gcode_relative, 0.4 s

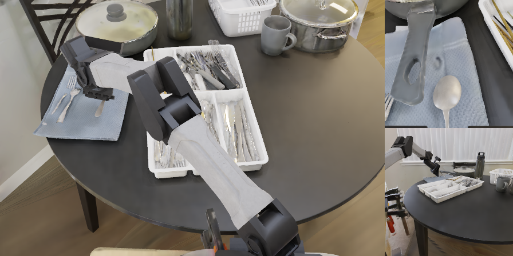R 505 405 58, 75 2 -66, -9 -99 -14, 5. Camera -354 125 819, 70 3 -71, 5 -100 0

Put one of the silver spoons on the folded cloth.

G91 G1 X4.9 Y32.6 Z-5.9 A7.6 B-2.0 C1.8 S0.0
